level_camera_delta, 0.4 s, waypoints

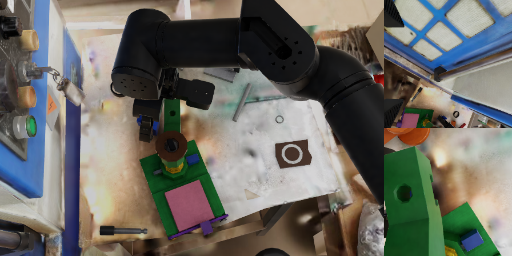R -98 1016 410, -9 100 2, -19 0 -98, 48. L -209 511 -73, -32 84 44, 81 0 59, 108. Camera 1039, 0 93 37, 100 0 0

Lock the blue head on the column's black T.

R500500500500500500452
